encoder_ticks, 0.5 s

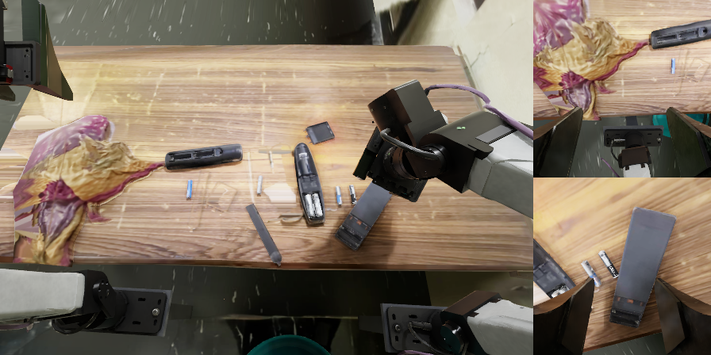R joints 29 80 54 -43 18 51, 260 -195 83, 44 -11 -89, -40 -91 -9, 61. L joints 11 86 109 -86 6 9, 278 355 295, 46 -2 -89, 1 -100 3, 87. Camera 8 0 594, 44 5 -90, 6 -100 -2
2379,2957,2657,1553,2256,2627,61,2179,3028,3290,1064,2121,2153,87

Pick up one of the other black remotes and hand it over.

2285,2984,2620,1599,2240,2715,69,2179,3028,3290,1064,2121,2153,87
